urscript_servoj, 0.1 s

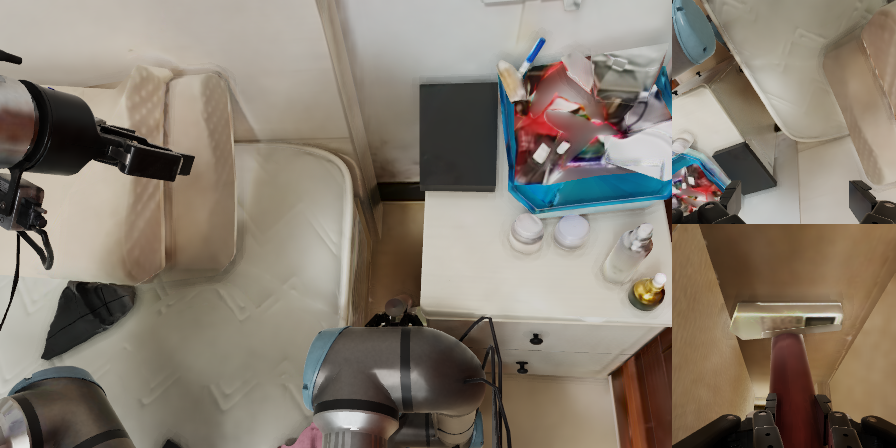R joints 117 7 87 -237 -92 2, 532 164 120, 72 34 -60, -42 91 0, 35. L joints 72 -126 110 -103 -82 -16, 376 304 910, 49 -2 -87, 1 100 -2, 87. Camera 218 -119 1356, 32 38 -87, 50 -85 -19
servoj([2.0493, 0.1281, 1.5226, -4.1407, -1.6043, 0.0293]) # right
rq_move(154) # right
servoj([1.2529, -2.2033, 1.9275, -1.7937, -1.4336, -0.2820]) # left
rq_move(1) # left

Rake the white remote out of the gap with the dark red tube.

servoj([2.0508, 0.1250, 1.5352, -4.1483, -1.6061, 0.0313]) # right
rq_move(255) # right
